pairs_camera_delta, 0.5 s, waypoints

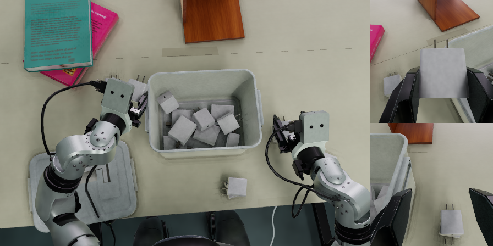R 224 -12 791, -16 -71 68, 99 -13 10, 58. L -105 -67 794, 31 -64 70, 93 34 -10, 40. Camera 918, 0 -28 -96

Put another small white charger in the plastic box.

R: position x=+53 y=+36 z=+29 rotation rx=-4.2 ry=+4.9 rz=+9.7 grip=+3 | L: position x=+65 y=+5 z=-1 rotation rx=-1.7 ry=+2.0 rz=+8.4 grip=-13
